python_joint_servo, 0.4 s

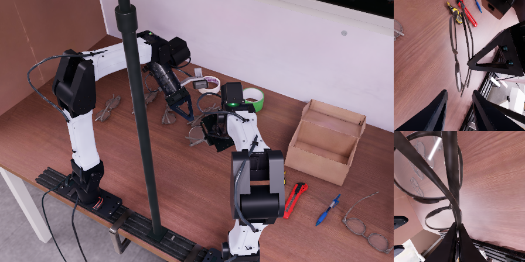R joints 32 81 62 -41 -21 64, 260 -8 189, 21 56 -80, -36 -72 -60, 5. L joints -16 96 86 -74 40 27, 279 62 227, -9 -65 -75, -67 -52 53, 31. Camera -430 -374 1021, 60 35 -72, 50 -87 0
right.servo_j([0.564, 1.408, 1.090, -0.707, -0.359, 1.118])
right.gripper.move(0.005)
left.servo_j([-0.272, 1.669, 1.501, -1.298, 0.706, 0.467])
left.gripper.move(0.031)

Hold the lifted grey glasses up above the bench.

right.servo_j([0.563, 1.401, 1.087, -0.704, -0.350, 1.114])
right.gripper.move(0.000)
left.servo_j([-0.306, 1.647, 1.404, -1.207, 0.743, 0.379])
left.gripper.move(0.030)
